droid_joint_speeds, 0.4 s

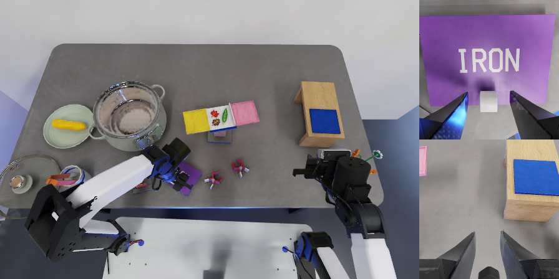R joints 4 39 44 -42 1 1, 247 -287 201, 77 3 -64, 4 -100 0, 24. L joints -39 86 53 -52 -2 -9, 205 142 49, 6 -3 -100, -50 -86 0, 41. Camera -2 10 855, 41 1 -91, 4 -100 0

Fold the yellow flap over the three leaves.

[0.00, 0.00, 0.00, 0.00, 0.00, 0.00, 0.72, -0.01, -0.16, 0.28, -0.39, -0.02, -0.01, 1.00]
